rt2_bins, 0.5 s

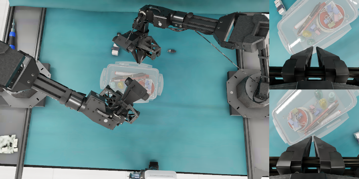R 94 0 99, -51 7 -86, 57 78 -27, 2. L -57 56 105, 51 -7 -86, -58 -77 -28, 7. Camera -237 -1 969, 24 1 -97, 4 -100 0

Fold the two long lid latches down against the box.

0 130 139 127 123 135 132 255 126 117 127 133 121 135 255
